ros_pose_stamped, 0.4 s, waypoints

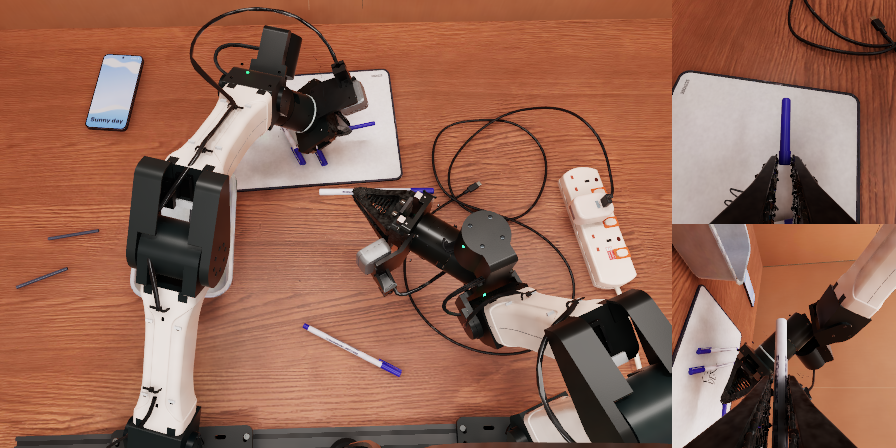R 322 -19 174, 59 80 -5, 7 1 100, 8. L 496 -1 64, 15 -67 -73, -98 -19 -3, 7. Camera 7 24 905, 35 -1 -93, -3 -100 0
right_pose: {position: {x: 0.3224, y: -0.0193, z: 0.1743}, orientation: {x: 0.244, y: 0.683, z: 0.659, w: 0.198}}
right_gripper: {position: 0.0080}
left_pose: {position: {x: 0.4963, y: -0.0014, z: 0.0641}, orientation: {x: 0.714, y: -0.595, z: 0.294, w: 0.225}}
left_gripper: {position: 0.0068}

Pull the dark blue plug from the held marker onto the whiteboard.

right_pose: {position: {x: 0.3224, y: -0.0193, z: 0.1743}, orientation: {x: 0.245, y: 0.683, z: 0.659, w: 0.197}}
right_gripper: {position: 0.0019}
left_pose: {position: {x: 0.4901, y: -0.0066, z: 0.0246}, orientation: {x: 0.723, y: -0.591, z: 0.271, w: 0.235}}
left_gripper: {position: 0.0006}
